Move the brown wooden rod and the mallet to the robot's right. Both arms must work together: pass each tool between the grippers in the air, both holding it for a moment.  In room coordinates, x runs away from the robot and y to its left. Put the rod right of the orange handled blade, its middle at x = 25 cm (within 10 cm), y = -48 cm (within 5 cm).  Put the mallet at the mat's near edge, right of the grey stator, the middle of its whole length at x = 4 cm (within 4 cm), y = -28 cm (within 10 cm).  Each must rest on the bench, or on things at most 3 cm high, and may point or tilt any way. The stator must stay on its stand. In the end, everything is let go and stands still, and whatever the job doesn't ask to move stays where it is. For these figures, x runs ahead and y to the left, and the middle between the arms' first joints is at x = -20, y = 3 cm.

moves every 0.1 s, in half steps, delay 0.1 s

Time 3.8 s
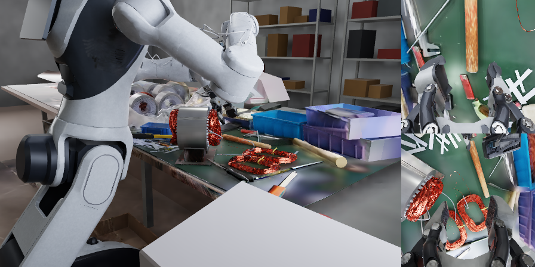C514 R528536568498578563586470541059e519515455 L530578614545589492430529434056e423519616

Le501490511
Le501490511
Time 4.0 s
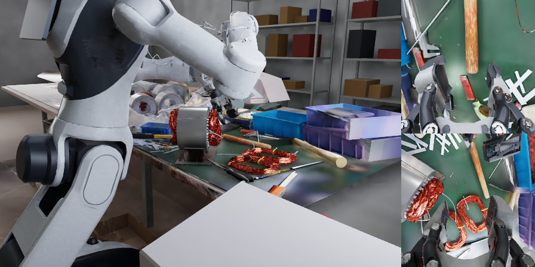C514 R528536568498578563586469541059e520514455 L531578613545589491430529434056e424518617

L498500506
hold
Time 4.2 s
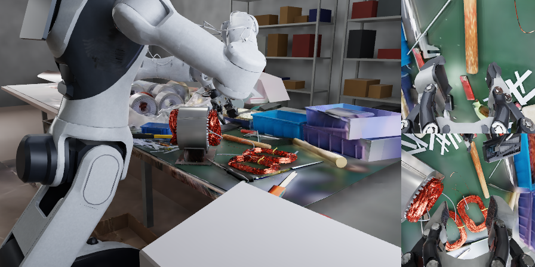C514 R528536568498578563586469541059e520514455 L531578614545589492430529435056e424518617

hold
hold
